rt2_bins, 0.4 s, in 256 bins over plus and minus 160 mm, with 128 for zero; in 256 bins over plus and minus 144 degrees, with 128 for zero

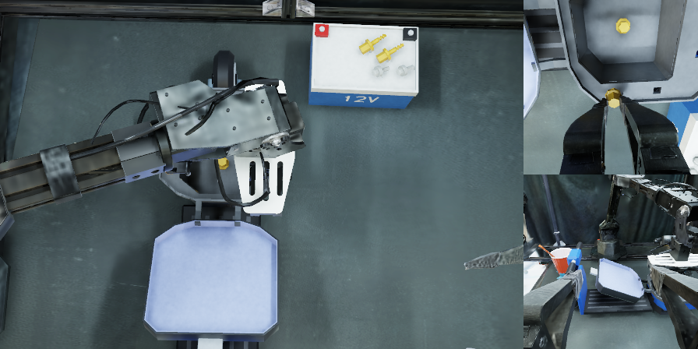R -1 -170 308, 1 100 4, 100 -1 1, 69. L 169 14 108, 0 1 -100, 100 0 0, 11. Camera 9 18 883, 19 1 -98, 2 -100 -1

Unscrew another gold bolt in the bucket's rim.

0 128 128 128 128 128 128 3 128 128 128 129 128 136 158
